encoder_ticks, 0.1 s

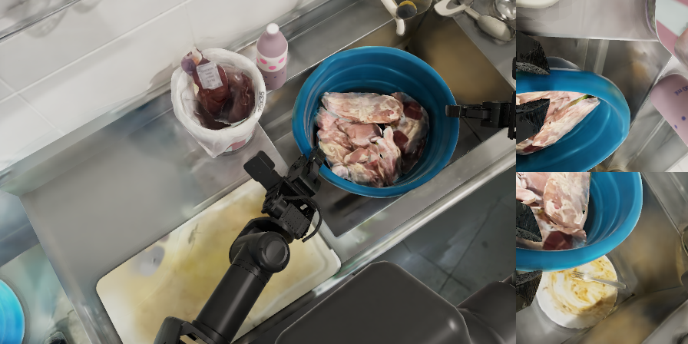R joints 110 -93 -46 -78 -123 -4 20, 302 -612 258, 58 8 -81, -36 -87 -34, 37. L joints -29 3 -73 -71 90 3 28, 400 -247 262, 46 -63 -62, -9 -73 67, 30. Camera 171 54 1357, 23 -15 -96, -55 -84 0
3303,989,1522,1165,643,1998,2280,37,1715,2085,1222,1235,3073,2081,2366,30

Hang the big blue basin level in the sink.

3293,1011,1516,1150,662,2011,2273,38,1723,2101,1221,1201,3072,2079,2381,30
